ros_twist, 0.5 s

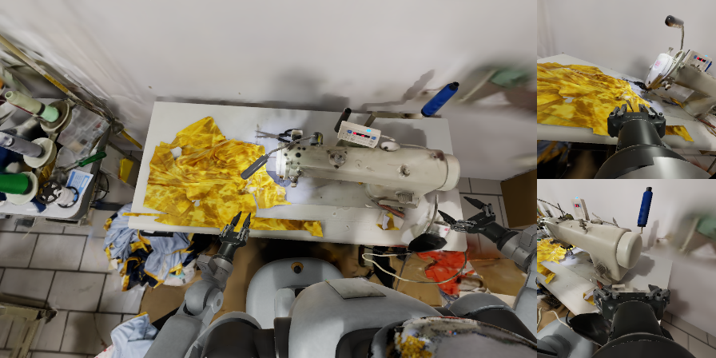R 297 -456 128, 74 31 -59, 38 -93 -1, 102. L 313 223 75, 85 -38 -37, -24 -90 37, 35. Camera 135 152 1009, 31 -2 -95, -6 -100 0

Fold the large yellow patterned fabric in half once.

right_twist: {linear: {x: 0.000, y: 0.000, z: 0.000}, angular: {x: 0.00, y: 0.00, z: 0.00}}
right_gripper: {position: 0.102}
left_twist: {linear: {x: -0.019, y: 0.099, z: 0.124}, angular: {x: 0.00, y: 0.00, z: 0.00}}
left_gripper: {position: 0.035}
